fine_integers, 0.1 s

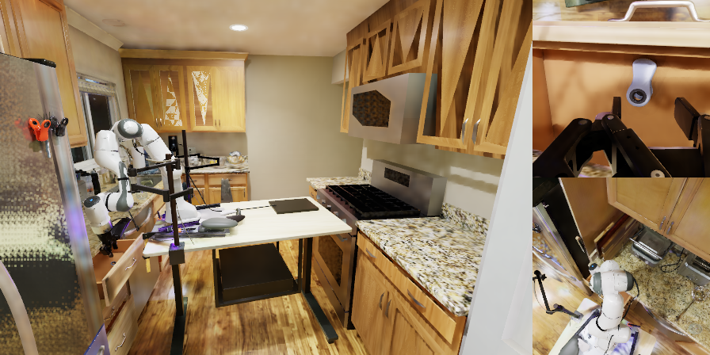R 304 225 -42, -5 -29 -95, 14 94 -30, 50. Camera -204 1583 663, -24 -94 -24, -97 25 0
30369,22486,-4181,-2307,-30700,4676,5030

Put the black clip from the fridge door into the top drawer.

29893,22871,4414,-1903,-30929,4466,5006
